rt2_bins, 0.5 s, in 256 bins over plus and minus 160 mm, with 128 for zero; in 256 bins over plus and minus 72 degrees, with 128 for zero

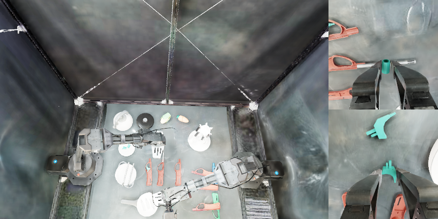R -152 -5 15, -1 -1 -100, -12 99 -1, 21. L 99 45 57, -1 0 -100, 100 -7 -1, 13. Camera -206 45 1264, 42 -2 -91, 2 -100 3

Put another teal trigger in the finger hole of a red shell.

0 128 128 128 128 128 128 206 128 129 107 128 128 128 255
